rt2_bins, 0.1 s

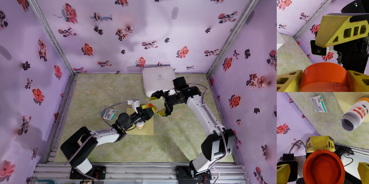R 316 -79 242, -1 82 -58, -55 -49 -68, 84. L 311 -62 242, 55 -82 14, -64 -31 71, 51. Camera -83 17 985, 55 0 -83, 0 -100 0

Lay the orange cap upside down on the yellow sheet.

0 128 128 128 128 128 128 23 128 128 128 128 128 128 151
